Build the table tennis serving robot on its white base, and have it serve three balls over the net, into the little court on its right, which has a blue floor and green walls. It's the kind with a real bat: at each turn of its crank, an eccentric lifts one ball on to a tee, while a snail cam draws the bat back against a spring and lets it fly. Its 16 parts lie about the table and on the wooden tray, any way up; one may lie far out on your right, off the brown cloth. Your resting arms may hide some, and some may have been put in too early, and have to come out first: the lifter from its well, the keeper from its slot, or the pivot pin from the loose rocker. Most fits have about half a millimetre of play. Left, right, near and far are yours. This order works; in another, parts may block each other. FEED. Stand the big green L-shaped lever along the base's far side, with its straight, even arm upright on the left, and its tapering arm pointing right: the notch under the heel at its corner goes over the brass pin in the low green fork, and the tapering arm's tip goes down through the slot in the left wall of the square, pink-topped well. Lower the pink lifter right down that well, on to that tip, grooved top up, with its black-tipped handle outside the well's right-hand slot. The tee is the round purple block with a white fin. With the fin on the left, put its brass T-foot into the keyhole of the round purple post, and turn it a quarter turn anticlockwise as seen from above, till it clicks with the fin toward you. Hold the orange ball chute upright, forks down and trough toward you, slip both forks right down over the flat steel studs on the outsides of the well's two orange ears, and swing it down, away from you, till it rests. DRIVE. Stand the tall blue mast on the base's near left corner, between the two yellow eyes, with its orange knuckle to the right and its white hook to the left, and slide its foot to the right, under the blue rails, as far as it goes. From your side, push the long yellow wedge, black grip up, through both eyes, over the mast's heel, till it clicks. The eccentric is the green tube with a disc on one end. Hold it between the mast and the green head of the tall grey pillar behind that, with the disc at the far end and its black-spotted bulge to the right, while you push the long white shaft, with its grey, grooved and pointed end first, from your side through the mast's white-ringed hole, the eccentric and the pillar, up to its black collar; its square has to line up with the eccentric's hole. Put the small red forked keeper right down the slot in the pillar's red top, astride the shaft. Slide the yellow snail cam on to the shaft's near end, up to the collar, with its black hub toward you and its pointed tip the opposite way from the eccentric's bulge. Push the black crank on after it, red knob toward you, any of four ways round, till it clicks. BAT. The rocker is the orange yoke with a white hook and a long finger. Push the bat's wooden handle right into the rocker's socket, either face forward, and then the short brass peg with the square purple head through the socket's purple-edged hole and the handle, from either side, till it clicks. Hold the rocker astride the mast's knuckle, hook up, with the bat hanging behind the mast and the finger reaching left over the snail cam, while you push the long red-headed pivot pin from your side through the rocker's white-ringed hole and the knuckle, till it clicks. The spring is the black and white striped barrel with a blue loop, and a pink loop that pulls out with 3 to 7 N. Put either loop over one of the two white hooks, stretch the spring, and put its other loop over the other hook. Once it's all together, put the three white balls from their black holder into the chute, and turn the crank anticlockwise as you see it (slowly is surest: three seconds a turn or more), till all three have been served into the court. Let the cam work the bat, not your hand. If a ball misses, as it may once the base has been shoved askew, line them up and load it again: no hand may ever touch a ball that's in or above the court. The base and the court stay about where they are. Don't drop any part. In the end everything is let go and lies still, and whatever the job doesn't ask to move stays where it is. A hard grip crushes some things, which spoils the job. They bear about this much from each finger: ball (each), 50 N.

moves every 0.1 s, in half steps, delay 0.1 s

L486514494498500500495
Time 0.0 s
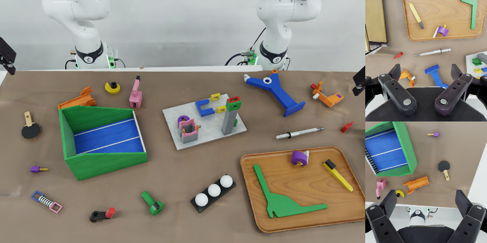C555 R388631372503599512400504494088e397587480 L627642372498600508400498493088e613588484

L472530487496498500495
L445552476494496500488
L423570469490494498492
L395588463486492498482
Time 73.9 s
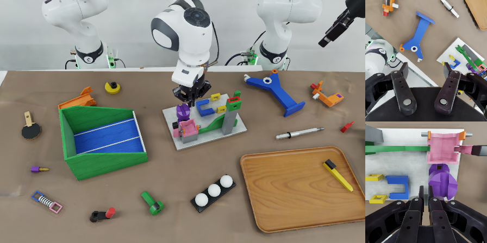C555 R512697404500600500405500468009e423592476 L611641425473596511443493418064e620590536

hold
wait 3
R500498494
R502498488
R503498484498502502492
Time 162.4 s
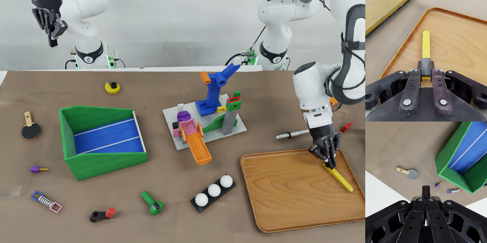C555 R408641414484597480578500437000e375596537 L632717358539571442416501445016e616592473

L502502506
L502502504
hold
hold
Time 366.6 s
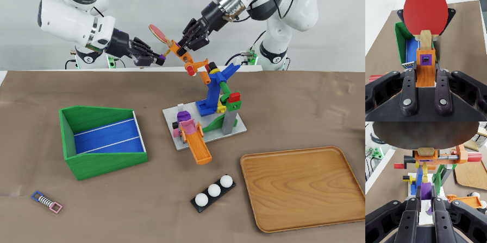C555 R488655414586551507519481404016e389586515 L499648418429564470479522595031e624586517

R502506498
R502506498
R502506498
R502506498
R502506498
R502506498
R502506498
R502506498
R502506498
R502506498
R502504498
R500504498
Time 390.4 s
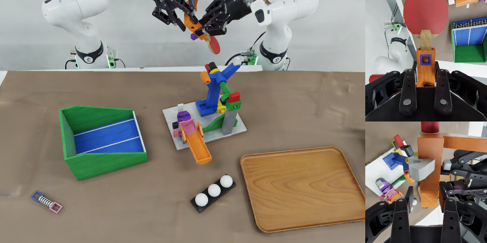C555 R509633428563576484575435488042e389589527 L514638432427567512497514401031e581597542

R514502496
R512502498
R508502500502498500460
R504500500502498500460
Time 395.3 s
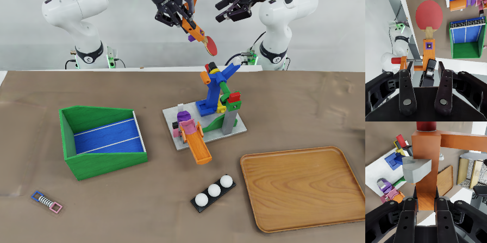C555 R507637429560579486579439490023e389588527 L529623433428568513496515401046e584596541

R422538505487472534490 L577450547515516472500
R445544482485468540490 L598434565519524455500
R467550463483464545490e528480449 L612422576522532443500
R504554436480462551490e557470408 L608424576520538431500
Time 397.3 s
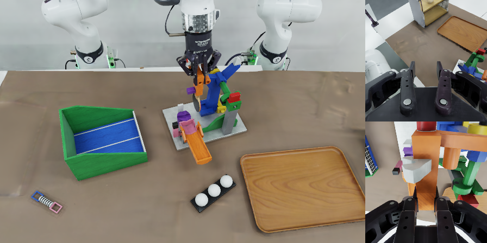C555 R517666401508597475595500531023e416586488 L551610471561566455434510425040e602605561

R508510496 L480560489437568470495
R508508496 L463574477439568476495
R508508496 L445588468439566482500
R506508496 L429602454454544487500
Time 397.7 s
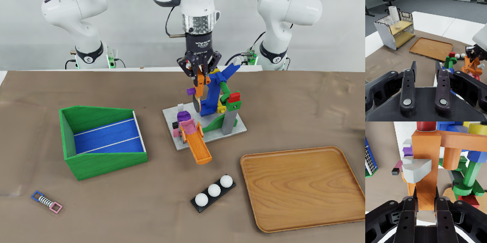C555 R517666401508597475595500531023e416587488 L541622470539539417410498457035e618618574

R506508496 L418610441470524489500
R504504498 L406608423482508489500
R504500498 L393606408488502490500e354486503
R502496500 L385610400496500492500e332476487
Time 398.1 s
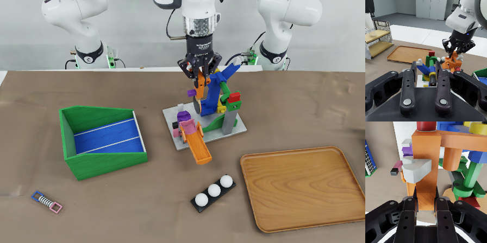C555 R518668400508597475595500531023e417587487 L528639462530526408406495467035e615623577

R502496500 L381612398500500494500
R502496500 L391600410
L401586421
L420568435
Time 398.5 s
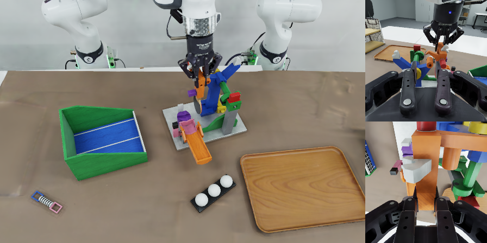C555 R518667400508597475595500531023e417587487 L513655447532524408406496466035e592622574

L438552446
L466538449
L486528450
L495518464
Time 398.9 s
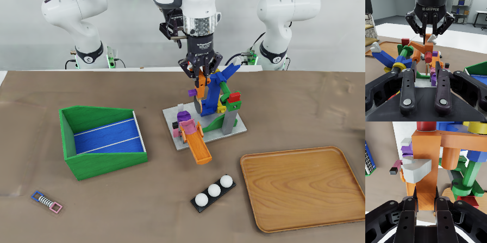C555 R518667400508597475595500532023e417587487 L507661438532525409406496466035e580622570

L497510480
L496508494
L494508500502504496500
L494508500500504496500
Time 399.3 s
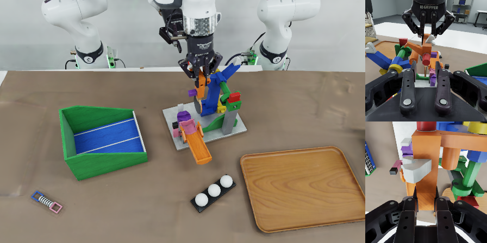C555 R518667400508597475595500532023e417587487 L507662435533526409406496465035e578622569

L494508500500504496500
L496506500
L498502498
hold
hold
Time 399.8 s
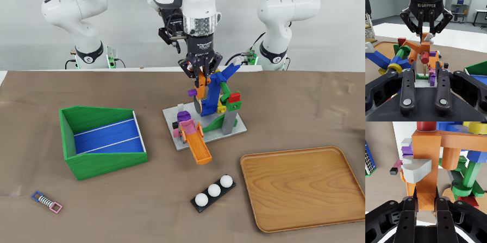C555 R518667400508597475595500532023e417587487 L506662435532525408406497467035e578621569

hold
hold
hold
hold
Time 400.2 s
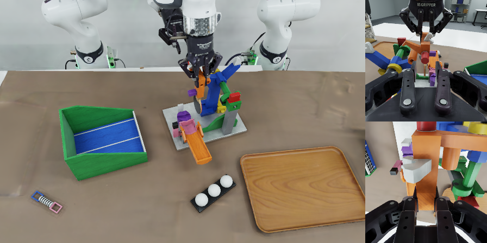C555 R518667400508597475595500531023e417587487 L506663435531525409406497467035e578621568

hold
L504502488
L509506474
L515512460
L520514449
L520512447
L518510451
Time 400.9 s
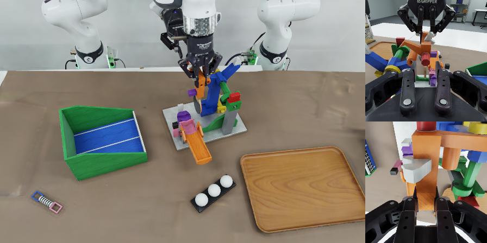C555 R518667400508597475595500531023e417587487 L509665429531525408406497467035e576621567

L511506462
L507504470
L503500482
L500498490
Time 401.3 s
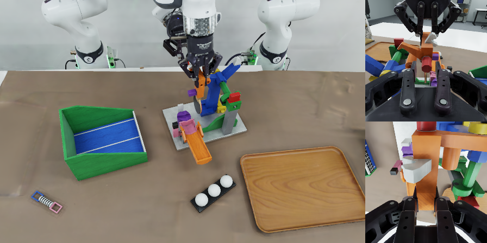C555 R518667400508597475595500531023e417587487 L511666424531526409406497467035e574621566

L498498494
L498498496
L498498496
L498498496
L498498496
L498498496
L498498498498500500464
L498498498498500500464
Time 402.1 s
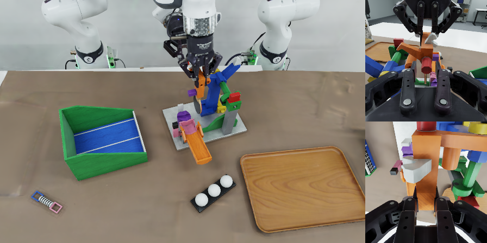C555 R518667400508597475595500531023e417587487 L511667424531525409406497467034e573621565

L498496500498502500466
L498496500498500500481
L498496500498500500481
L498496500498500500481
L498496500
L498496500
L498496500
L498496500
L498496500
L498496500
L498496500
L498496500
L498496500
L498496500
L498496502
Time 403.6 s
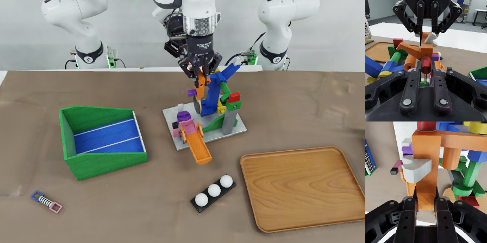C555 R518667400508597475595500531023e417587487 L511667423531525408406497467019e573621565

L498496502
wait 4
L498498506
L496500512
L496500514
L495500518
L493500524
L493500524
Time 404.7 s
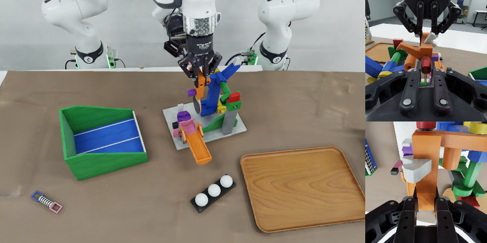C555 R518667400507597476595501531023e417587487 L510666424532524408406497467019e573621566

L493500528
L493500528
L493500526
L493502528
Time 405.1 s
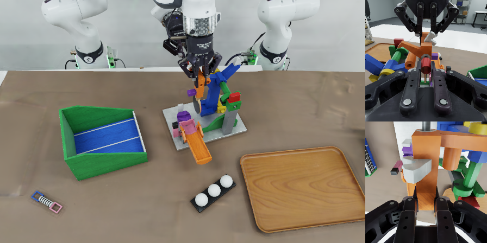C555 R518667400507597476595501532023e417587487 L509666427531523408406497467019e574622567

L493502528
L493502526
L493502528
L493502528
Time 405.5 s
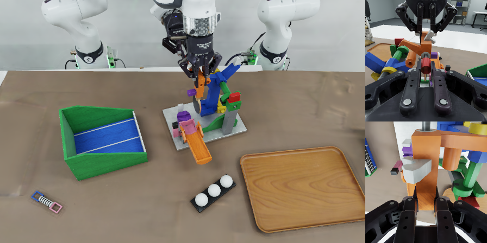C555 R518667400507597476595501532023e417587487 L509666429531523408406497467019e575622567

L493502528
L493502528
L493504530
L495504528
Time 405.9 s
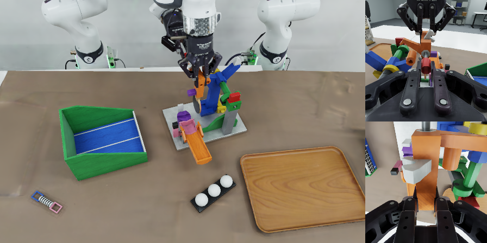C555 R518667400507597476595501532023e417587487 L508666431531522408405497467018e576622568

L495504528
L495506530
L495508528506498502490
L495508528506498502490
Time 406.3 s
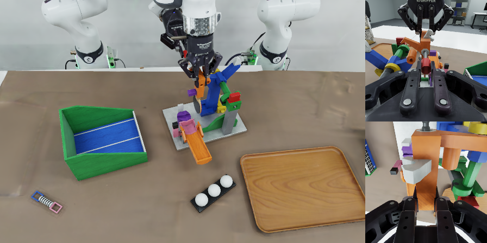C555 R518667400508597475595500532023e417587487 L507665434531522408405497468019e577622568

L495508528506498502490
L497510526506500502490
L497510528506500502490
L497510528506500502490
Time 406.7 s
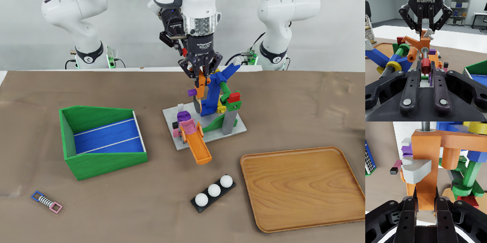C555 R518667400508597475595500532023e417587487 L506665436531522408405497467019e577622569

L497510528506498502490
L497510528506498502490
L497510528506498502490
L497510526506498502490
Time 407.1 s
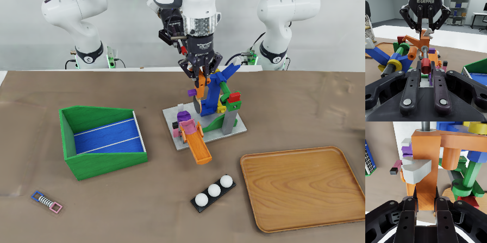C555 R518667400508597475595500532023e417587487 L505665438531522408405497468019e578622569

L497510528506498502490
L499510530506498502490
L499512528506498502490
L499512528506498502490
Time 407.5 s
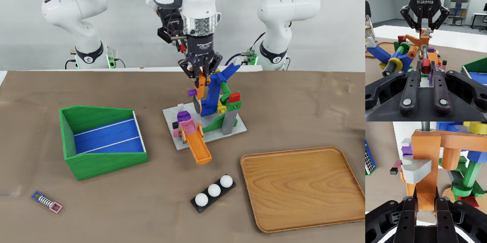C555 R518667400508597475595500532023e417587487 L503665441531522407405497468018e579622570

L503514526506498502490
L507516522508496502490
L513516522508494502490
L515518525508494502490
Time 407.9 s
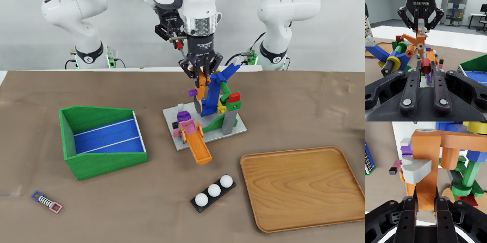C555 R518667400508597475595500532023e417587487 L501664444529521407405497469018e579623570

L517518523508494502490
L519518519508494500490
L522518515508494500490
L522518511508494502490
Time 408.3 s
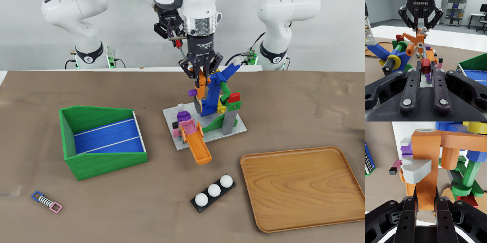C555 R518667400508597475595500532023e417587487 L500664446529521407405497470018e580623571

L522518509508494502490
L522516509508494502490
L520514507506494500490
L516510505
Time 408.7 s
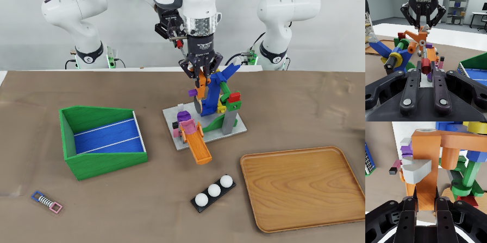C555 R518667400508597475595500532023e417587487 L502666447531524408406496467018e580623571

L512506500
L506504498
L504500498
hold
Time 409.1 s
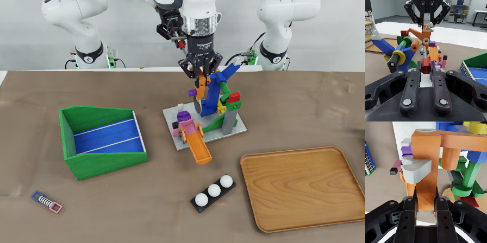C555 R518667400508597475595500532023e417587487 L503667447532525408406497466019e581623571

hold
hold
hold
hold
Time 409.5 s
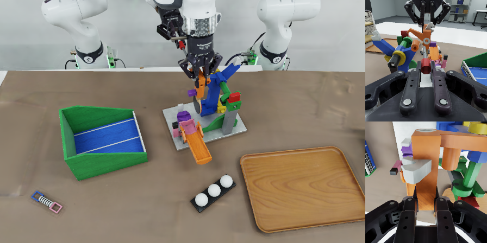C555 R518667400508597475595500531023e417587487 L503667447532525408406497466018e581623571

hold
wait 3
R502508502 L512512504498502498490
R504518502 L522522509494504496490
R504520502 L522522509494504496490
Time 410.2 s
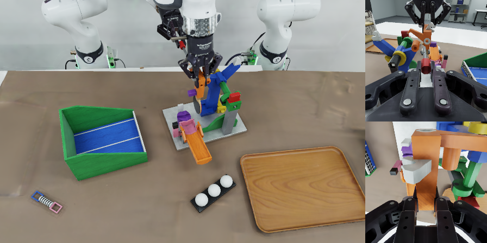C555 R518668400508597476595500531023e417587487 L504667447532525408406498467018e582623572

R506526502 L522524511492504496490
R508528502500500498490 L520522511490504496490
R510528500 L516522509490504498490
R512526498 L514520508490504498490
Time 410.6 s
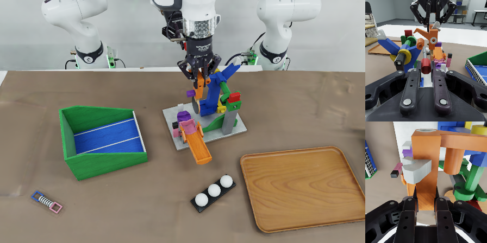C555 R517670401507597476595501531023e417587487 L508670449532522408405500468018e585625574

R514524498 L510518506492504500490
R514524496 L508516506492504500490
R514524496 L506516506492504500490
R514524496 L508518506492506500490
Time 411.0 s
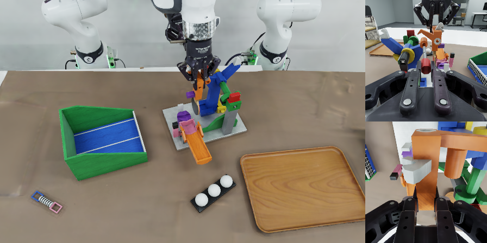C555 R517672401507597477595501531023e417587486 L511672450531519407405501468018e587627576

R514522494 L504516506494506500490
R514518494 L500512504494504500490
R514516494 L496508504494504502490
R512514494 L494506502494504502490
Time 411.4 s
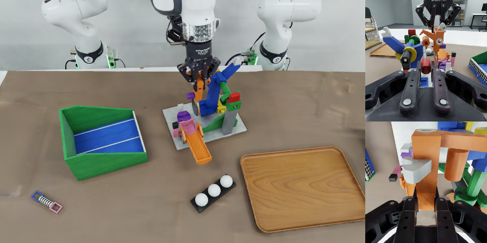C555 R517673401507597477595501531023e417587486 L512673450530518406405502469018e588627577

R512512494 L492506502
R510512496 L492506502
R508508496 L494504502
R504504498 L496500500
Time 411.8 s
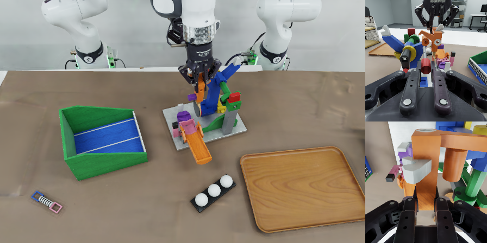C555 R519674401509597477595499531023e418587486 L512674451529518406405500470018e588628577

L496496498
L498496498
L498498498
hold
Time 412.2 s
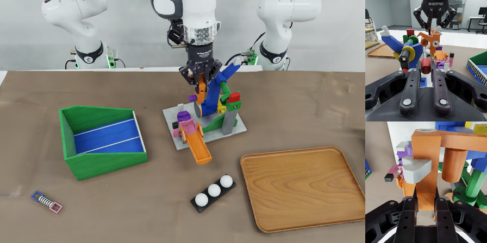C555 R519675401508597476595500531023e418588485 L511674451529516406404500471018e588628577

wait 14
R504498500
R510498502
R512498502500498498490
R514500504
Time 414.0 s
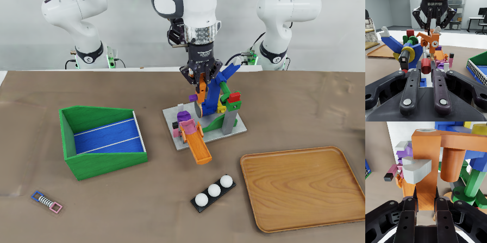C555 R520674401509597475595500532023e418588485 L511674450529516405404500471018e588628577

R512502502
R514502502
R514504500
R514504500
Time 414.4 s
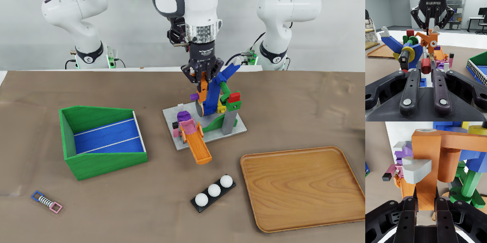C555 R520674402509597475595499532023e418588485 L511674450529516405404500471018e588628577

R516506501
R518506501
R520506501
R524508501
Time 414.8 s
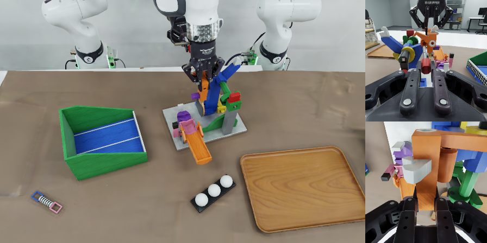C555 R521674402509596475595499532023e418588486 L511674450529516405404500471018e588628577

R530508503
R530510503
R536510505
R542510507
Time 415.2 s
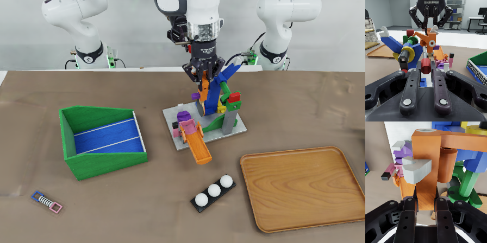C555 R521673402508596474595500532023e419588486 L511674450529516405404500471018e588628577

R500500500500500500490
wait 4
R496500498
R492502496
R490506494504500498490
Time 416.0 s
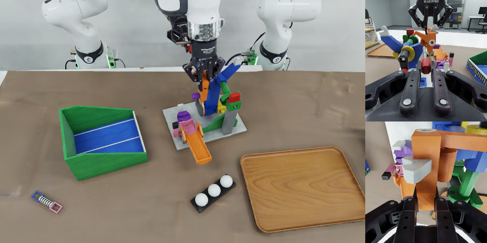C555 R521673402508596474595501532023e419588485 L511674450529516406404500471018e588628577

R486510494
R488510496506498498490
R492510500506498498490
R496510504506496498490
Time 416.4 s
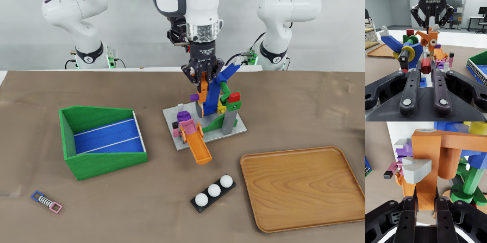C555 R520673400508596473595501531023e419588485 L511674450529516406404500471018e588628577

R498510506506496498490
R498510506506496498490
R498510506506496498490
R498508506506496498490
R500504504
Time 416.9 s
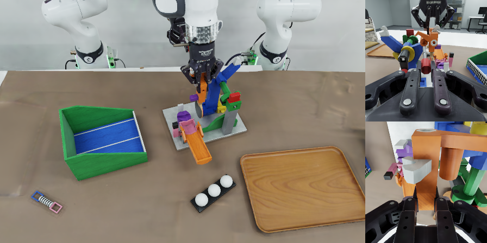C555 R520674401508597475595500532023e418588485 L511674450529516406404500471018e588628577

hold
hold
hold
hold
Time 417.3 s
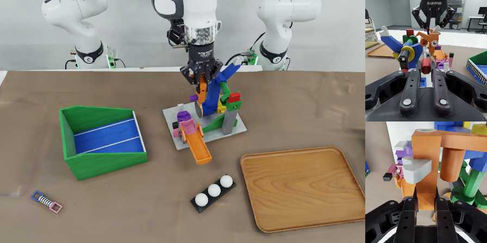C555 R520675401509597476595499532023e418588485 L511674450529516406404500471018e588628577

hold
R506500502
R510500504
R512500504
R512500502
R512502500
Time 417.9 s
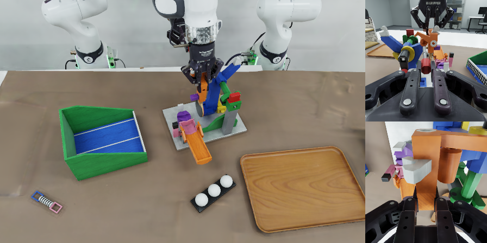C555 R521675402509597476594499533023e418588485 L511674450529516406404500471018e588628577

R512502498
R514502498
R516502499
R518502499
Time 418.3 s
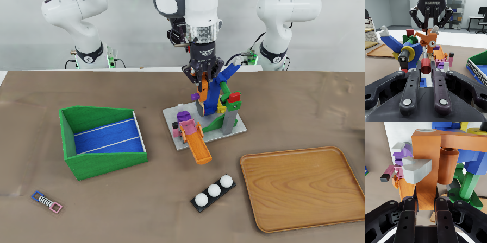C555 R521674403509597476594499534023e418588485 L511674450529516406404500471018e588628577

R522502499
R526502499
R532504501
R532504501
R538504503
R544504505
R500500500500500500490
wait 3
R496500498
R492500496
R490500492500502500490
R488500488498504500490
R490498488
